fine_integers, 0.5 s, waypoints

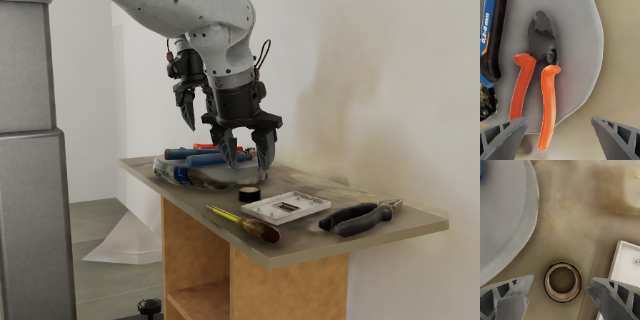R 325 -180 60, 30 16 -94, 49 -87 1, 51. L 364 102 102, 2 -23 -97, -37 90 -22, 54. Camera -92 -944 247, 46 87 -20, 89 -46 0
32542,-17952,6046,-29203,-7651,-5186,5090,36422,10200,10174,5894,-30404,3579,5393

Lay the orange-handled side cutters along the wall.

32576,-18019,6058,-29215,-7658,-5197,5110,36019,5405,10542,3651,-31316,3248,5468
